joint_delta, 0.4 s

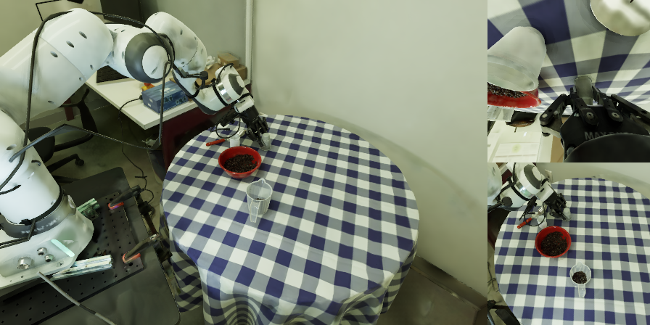R joints 18 65 1 -70 -50 127 119, 743 124 30, 24 -54 -81, 91 42 0, 40. Camera 194 -562 672, 41 64 -65, 84 -54 0

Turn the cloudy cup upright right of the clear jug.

R474480512481517507479460
